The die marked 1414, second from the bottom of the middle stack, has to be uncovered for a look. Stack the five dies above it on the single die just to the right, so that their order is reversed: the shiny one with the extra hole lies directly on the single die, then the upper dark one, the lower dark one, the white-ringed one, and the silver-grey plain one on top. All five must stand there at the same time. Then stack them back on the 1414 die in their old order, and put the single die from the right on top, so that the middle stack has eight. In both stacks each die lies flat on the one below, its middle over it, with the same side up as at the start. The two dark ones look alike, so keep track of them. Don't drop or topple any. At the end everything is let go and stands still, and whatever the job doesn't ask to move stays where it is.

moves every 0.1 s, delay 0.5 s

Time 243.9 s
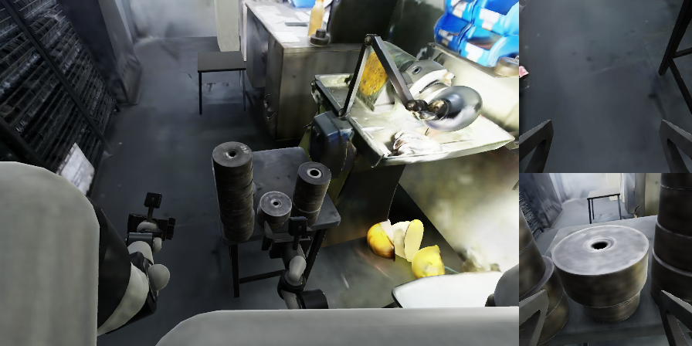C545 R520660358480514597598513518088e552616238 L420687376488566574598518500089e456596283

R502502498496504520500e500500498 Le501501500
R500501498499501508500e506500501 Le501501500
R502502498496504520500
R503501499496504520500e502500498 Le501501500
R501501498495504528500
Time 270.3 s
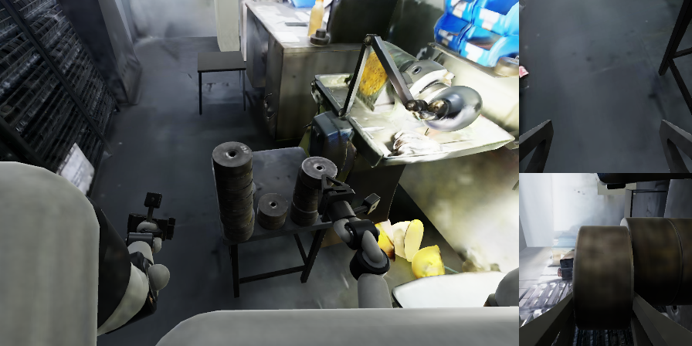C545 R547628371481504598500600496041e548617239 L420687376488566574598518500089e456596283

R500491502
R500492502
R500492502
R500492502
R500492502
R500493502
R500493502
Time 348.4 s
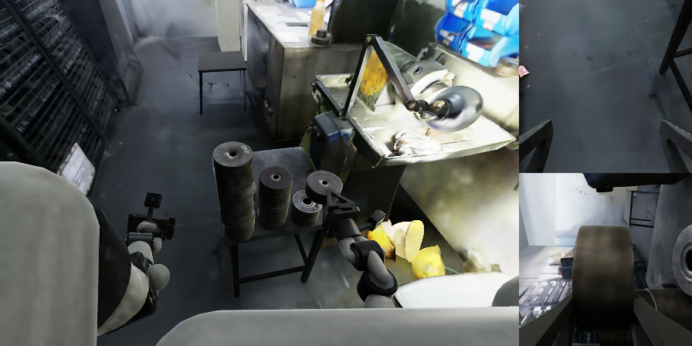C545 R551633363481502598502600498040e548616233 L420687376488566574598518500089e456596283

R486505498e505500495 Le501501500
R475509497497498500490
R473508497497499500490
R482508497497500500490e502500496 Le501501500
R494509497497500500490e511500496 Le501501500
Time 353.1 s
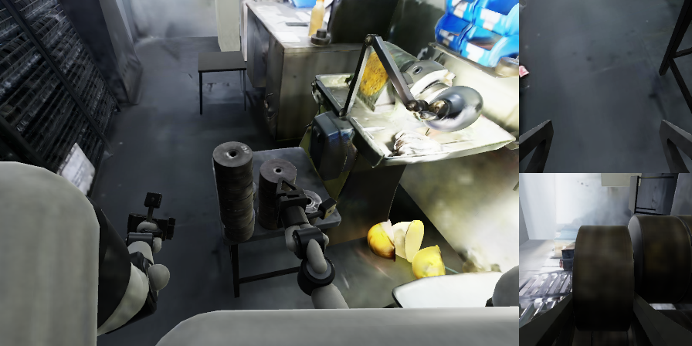C545 R518627365479502598501600499040e553616236 L420687376488566574598518500089e456596283

R502515495496501500490
R502514495496501500490
R502515495496500500490
R503515495496500500490
R503514495496501500490
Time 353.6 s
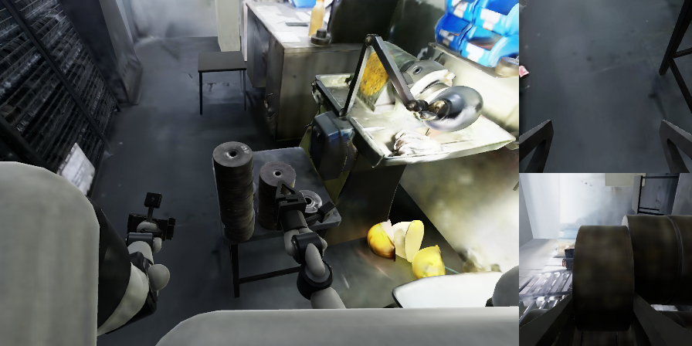C545 R518629365480499598501600502040e553616236 L420687376488566574598518500089e456596283

R503514495496501500490
R502514496496500500490
R501513496496500499490
R500513496496500499490
R500512496497500499540
R500512496497500499540
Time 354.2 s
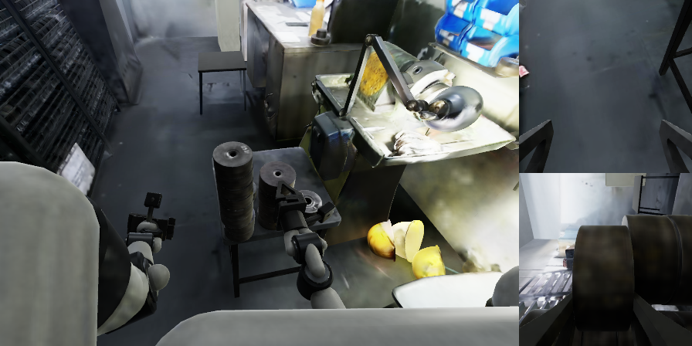C545 R518629365480498598500600502040e553616236 L420687376488566574598518500089e456596283

R499515496496499499540
R498518496495499499520
R498514496496499499507
R498511497497500500500
R499506498
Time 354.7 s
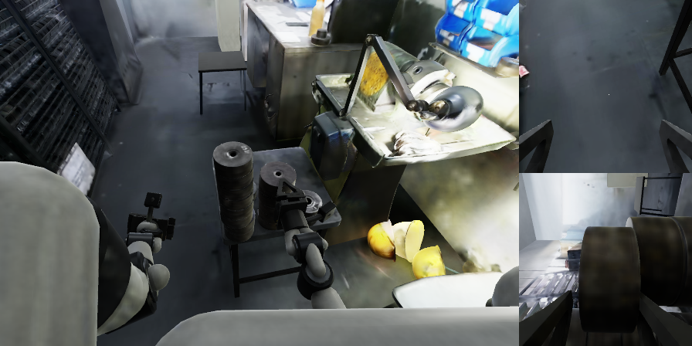C545 R518627365480497598499600503059e553616236 L420687376488566574598518500089e456596283

R500504499
R501501492
R502498487
R502498485
R502497490
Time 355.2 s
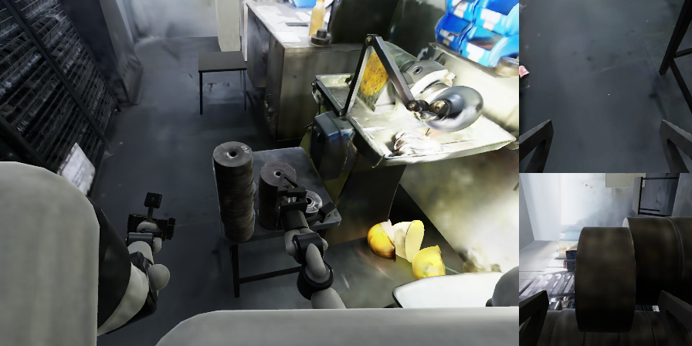C545 R518628365480499598500600501088e553616235 L420687376488566574598518500089e456596283

R501499491
R502498492
R501499492
R501499491
R501499491
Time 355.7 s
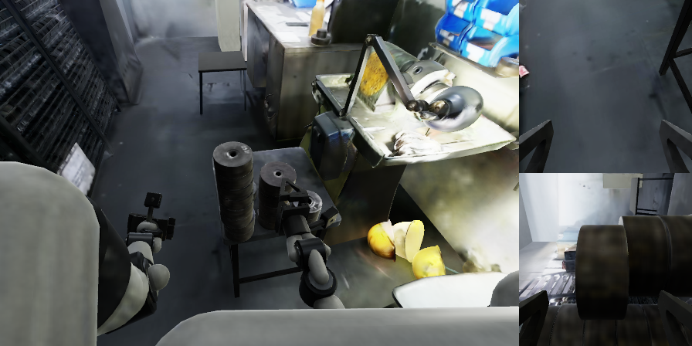C545 R519629361481500598499600500088e554616232 L420687376488566574598518500089e456596283

R501499493
R501499496504500477500
R500499498508500455500
R499499500510499447500
R500498502510499447500
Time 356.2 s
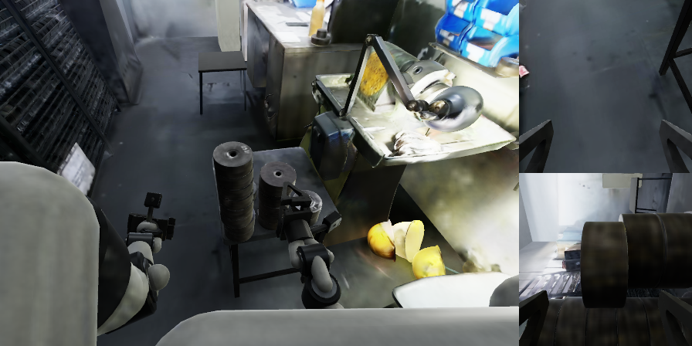C545 R520628357481500598499600500088e555615229 L420687376488566574598518500089e456596283

R500500501509499447500
R500499501510499447500
R500498501510499446500e506499505
R499499501509499446500e502500502
R501502499505501471500
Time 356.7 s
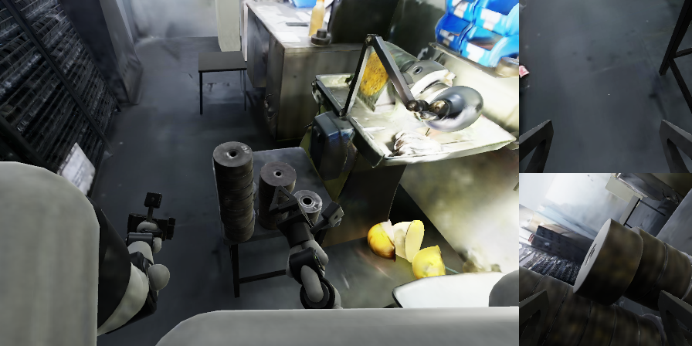C545 R520628355481500598556582510088e561615230 L420687376488566574598518500089e456596283

R501497501502501493500
R500497501
R500497501
R500497501
R500497501
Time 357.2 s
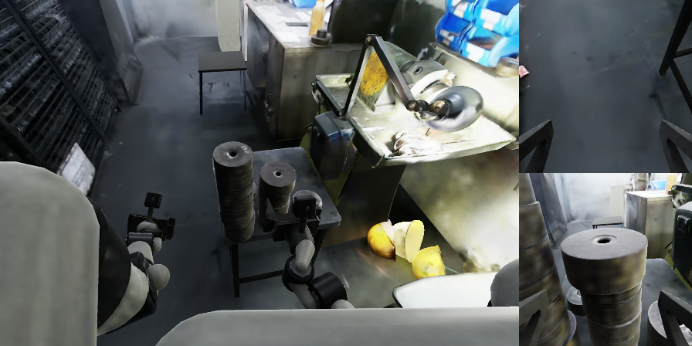C545 R520630355480502598598503520088e568614235 L420687376488566574598518500089e456596283

R500498501
R500498501
hold
hold
hold
hold
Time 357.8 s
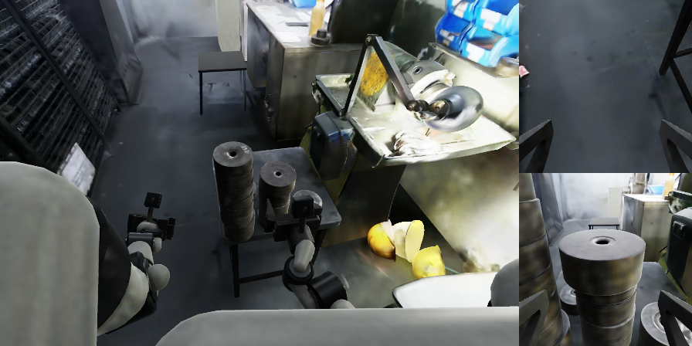C545 R520629355481501598598500519088e568614235 L420687376488566574598518500089e456596283

R499500507500500500481
R498499514500500500481
R497497516501500500490e478505503
R497499513e472506498
R498502509
R497505506
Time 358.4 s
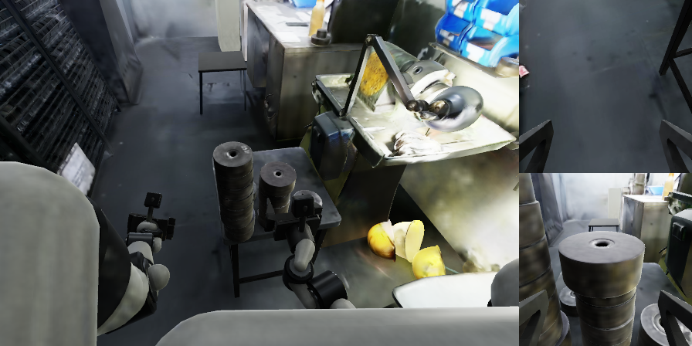C545 R520628356481501598598500519084e568614235 L420687376488566574598518500089e456596283

R498505507e479503497
R499504508e474503496
R499503509
R499503511
R499504515e486501509
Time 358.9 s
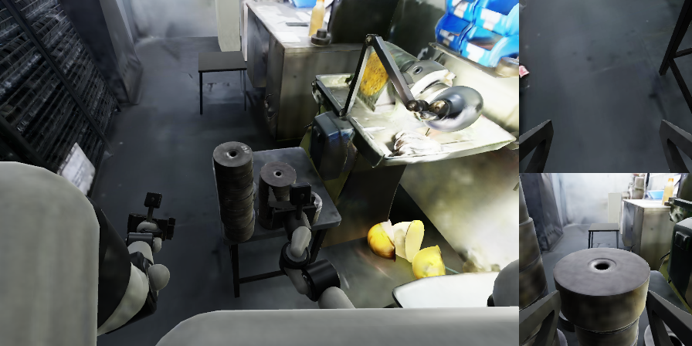C545 R519626362481499598598501519068e561615237 L420687376488566574598518500089e456596283

R499503517e486501512
R499503515
R499502513
R499502509
R500502505e492500502
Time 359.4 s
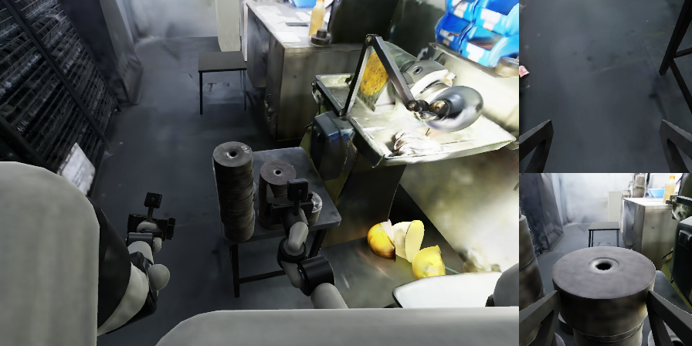C545 R518626366481499598598501519069e554616238 L420687376488566574598518500089e456596283

R500502502e499500501 Le501501500
R501502495497499499500
R502502489495499499500
R507505476495500498520
R509509465495500499520
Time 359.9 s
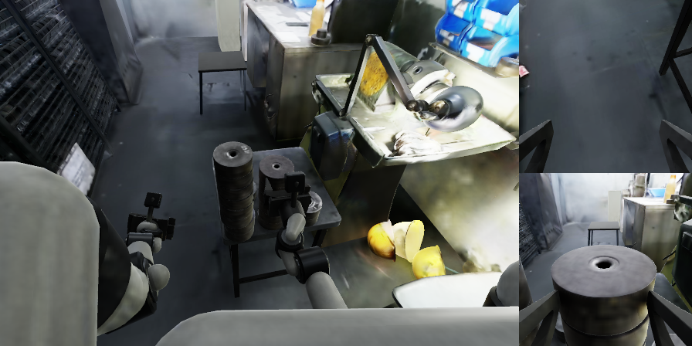C545 R517627371481500598598501519070e550616242 L420687376488566574598518500089e456596283

R506514470495500499512
R510524485495499499500
R516530495495499499500
R520532499496499499500e497501496
R517534499496499499500e496501498
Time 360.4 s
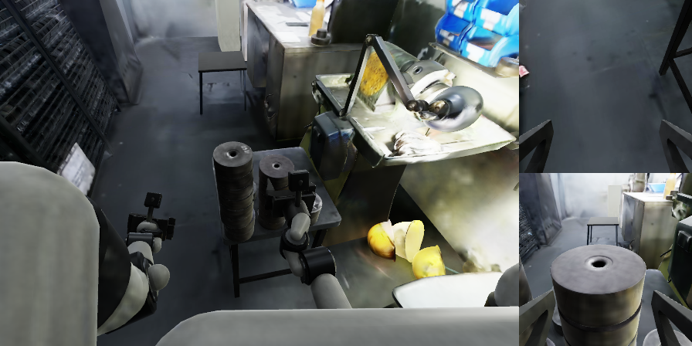C545 R520625367481504598598500519083e551616238 L420687376488566574598518500089e456596283

R517534501495499499500
R516532502495499500500
R518531503496499500500
R518529505497499499500
R518529505497499499500
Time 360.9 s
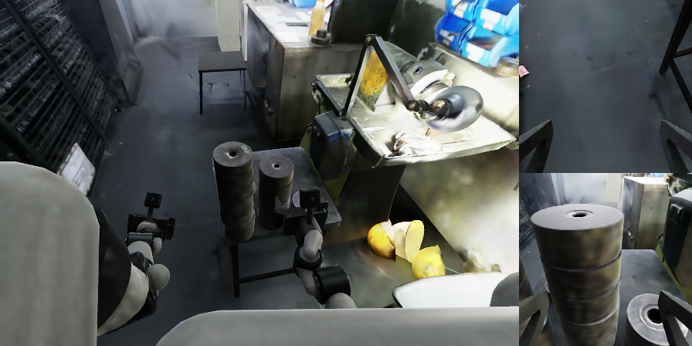C545 R527636362481511597598499519088e554616232 L420687376488566574598518500089e456596283

R517528505497499500500
R516526505497499500500
R514523504497500500500
R510518503
R504510502
